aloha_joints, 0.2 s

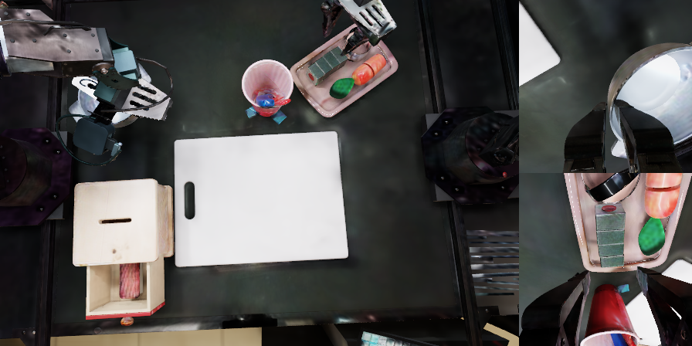R joints -44 4 22 11 63 97, 224 -187 108, -11 13 -99, -84 -55 3, 46. L joints 16 -4 30 7 71 128, 106 198 111, 4 13 -99, 40 91 13, 3. Camera -134 -23 712, 17 0 -99, -5 -100 -1
[0.283, -0.062, 0.519, 0.121, 1.239, 2.233, 0.06, -0.773, 0.064, 0.376, 0.193, 1.097, 1.696, 0.76]

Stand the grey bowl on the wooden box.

[0.276, -0.070, 0.512, 0.116, 1.239, 2.238, 0.00, -0.773, 0.064, 0.376, 0.193, 1.097, 1.696, 0.75]
